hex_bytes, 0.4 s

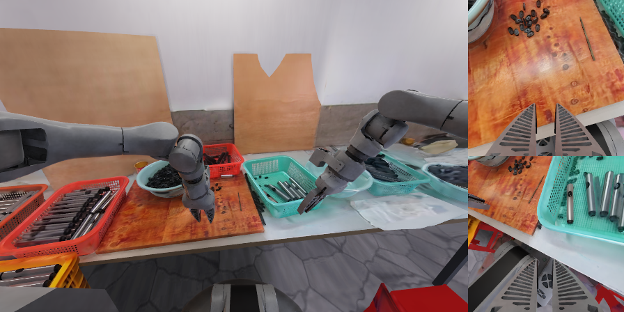R 239 462 497, -39 91 11, 80 28 53, 27. L -113 535 527, 3 97 26, 99 1 -13, 35. Base. Camera 606, 0 46 89, 100 1 0

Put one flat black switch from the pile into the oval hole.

800800800800800800C55800800800800800800B2B8F48207E7
